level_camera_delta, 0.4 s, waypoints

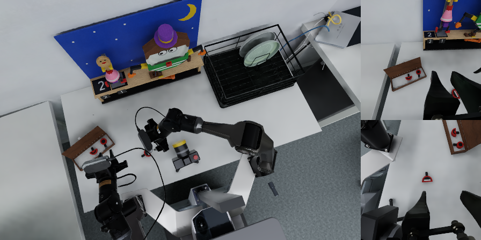R -123 936 179, -42 90 -15, -50 -9 86, 68. L -278 837 108, -28 53 80, 95 5 30, 32. Camera 1080, 0 96 28, 100 0 0

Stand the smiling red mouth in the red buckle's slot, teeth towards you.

R485545487498495492501 L495478500510493500501
